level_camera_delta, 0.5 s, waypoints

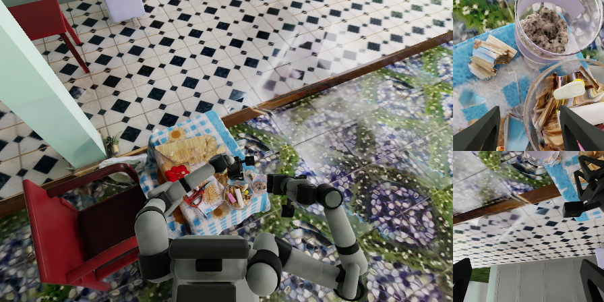R 228 871 380, 2 82 58, -100 1 2, 89. L 100 1160 533, 50 86 -6, 6 -11 -99, 49. Camera 1267, 2 87 50, 100 -2 0

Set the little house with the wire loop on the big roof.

L540516552484435489501
